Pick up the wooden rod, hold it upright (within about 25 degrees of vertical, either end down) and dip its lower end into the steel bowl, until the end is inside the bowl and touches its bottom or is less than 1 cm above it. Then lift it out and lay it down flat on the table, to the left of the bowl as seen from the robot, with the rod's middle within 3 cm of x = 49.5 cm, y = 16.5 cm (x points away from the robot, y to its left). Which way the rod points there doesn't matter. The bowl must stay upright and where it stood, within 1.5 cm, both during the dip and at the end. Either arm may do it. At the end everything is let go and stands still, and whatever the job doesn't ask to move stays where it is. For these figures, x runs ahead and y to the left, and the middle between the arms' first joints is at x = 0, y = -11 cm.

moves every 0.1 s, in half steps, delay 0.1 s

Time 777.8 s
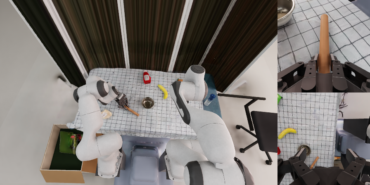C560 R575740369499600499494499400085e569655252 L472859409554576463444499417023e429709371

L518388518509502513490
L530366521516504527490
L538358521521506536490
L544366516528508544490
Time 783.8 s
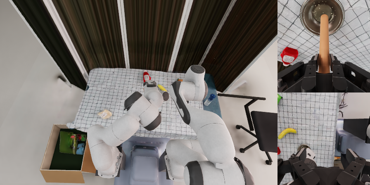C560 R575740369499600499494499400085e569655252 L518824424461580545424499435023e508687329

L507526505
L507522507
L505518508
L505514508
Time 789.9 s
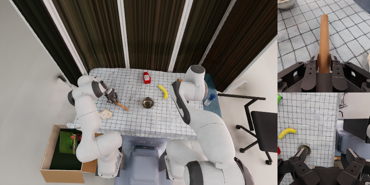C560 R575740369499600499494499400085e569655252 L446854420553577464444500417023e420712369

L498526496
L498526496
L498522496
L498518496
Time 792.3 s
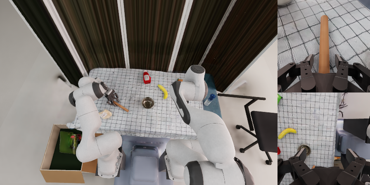C560 R575740369499600499494499400085e569655252 L446858420554576463444500417047e420716370

hold
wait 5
L500478500500500500538
L498456500500500500538
L491420507500500500536
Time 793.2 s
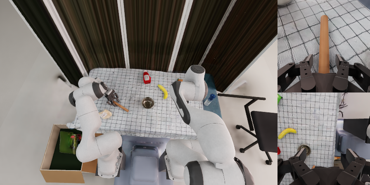C560 R575740369499600499494499400085e569655252 L446858420554576463444500417055e420715369

L483388510500500500523
L475374514500498500511
L469372513
L471392509
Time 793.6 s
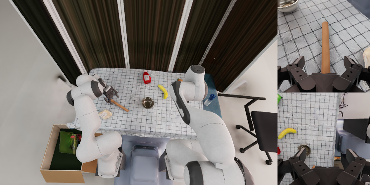C560 R575740369499600499494499400085e569655252 L443846424554576463443501418085e419709368

L474414506
L486448497
L497472492
L503488490
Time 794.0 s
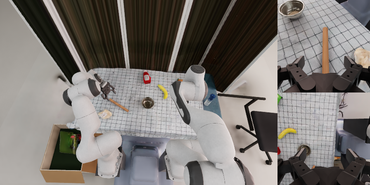C560 R575740369499600499494499400085e569655252 L438834426554576464443502418085e418701365

L507494487
L505492490
L505492493
L504490496
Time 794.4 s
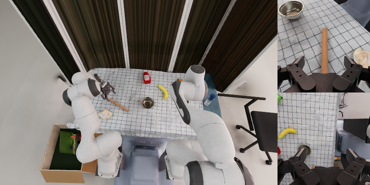C560 R575740369499600499494499400085e569655252 L438834425554575463444501417085e418701365

L502490498
L502492500
L502496500
hold
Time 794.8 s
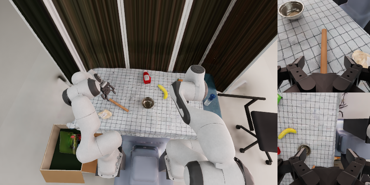C560 R575740369499600499494499400085e569655252 L438833425554576463444500417085e418699364

L502504502
L502506502
L502506504
L500504504
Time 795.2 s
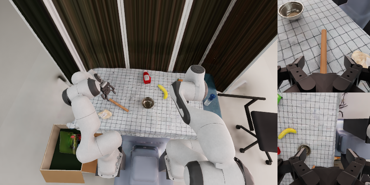C560 R575740369499600499494499400085e569655252 L439832424554576463444500417085e418699364

L500504504
L500502502
L500502502
hold
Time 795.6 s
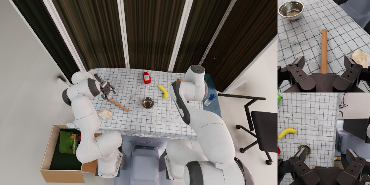C560 R575740369499600499494499400085e569655252 L439832425554576464444500417085e419699364

hold
hold
hold
hold
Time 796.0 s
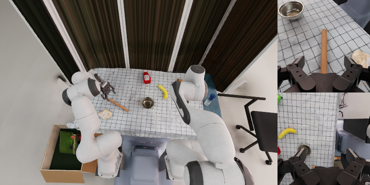C560 R575740369499600499494499400085e569655252 L439832425554576464444500417085e419699364

hold
hold
hold
hold
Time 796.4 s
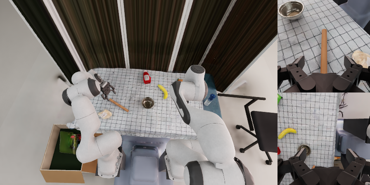C560 R575740369499600499494499400085e569655252 L439832425554576464444500417085e419699364

hold
hold
hold
hold
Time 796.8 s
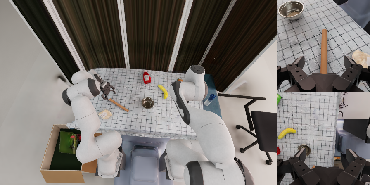C560 R575740369499600499494499400085e569655252 L439832425554576464444500417085e419699364

done
